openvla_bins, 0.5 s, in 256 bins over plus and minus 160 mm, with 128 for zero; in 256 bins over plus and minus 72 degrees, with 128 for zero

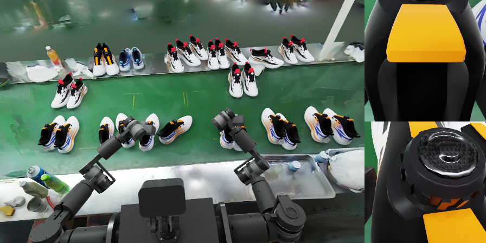R 280 18 1305, 19 19 96, 98 -2 -19, 62. L -219 66 1295, 10 22 97, 99 11 -12, 59. Camera 1199, -1 -56 -83

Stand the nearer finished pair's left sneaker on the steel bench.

125 124 115 128 128 128 89 130 127 115 128 128 128 88
